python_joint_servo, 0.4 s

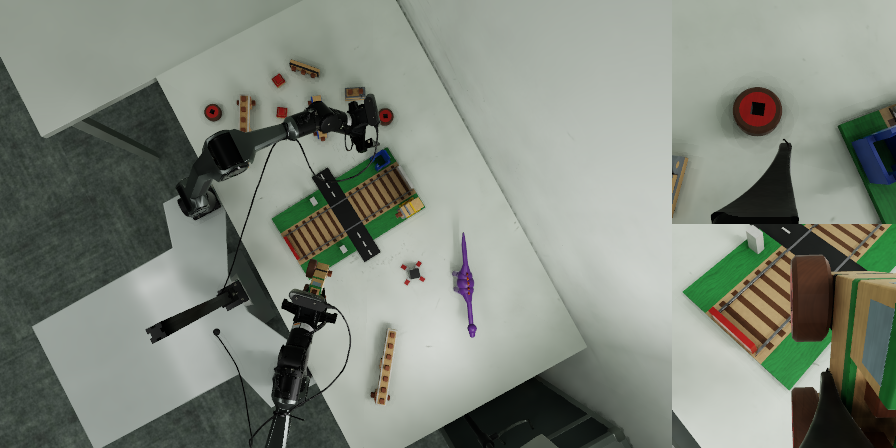R joints 51 59 -37 -8 34 9, 186 -100 170, 46 44 -77, 72 -69 5, 31. L joints -1 118 -92 -28 33 33, 543 227 106, 58 -27 -77, -30 -95 10, 75. Camera 294 -5 1331, 2 4 -100, 88 -47 0
right.servo_j([0.887, 1.029, -0.640, -0.141, 0.591, 0.149])
right.gripper.move(0.031)
left.servo_j([-0.021, 2.068, -1.611, -0.492, 0.575, 0.576])
left.gripper.move(0.075)

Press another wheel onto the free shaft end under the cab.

right.servo_j([0.975, 1.013, -0.596, -0.357, 0.566, 0.140])
right.gripper.move(0.000)
left.servo_j([0.031, 2.225, -1.725, -0.423, 0.496, 0.604])
left.gripper.move(0.076)
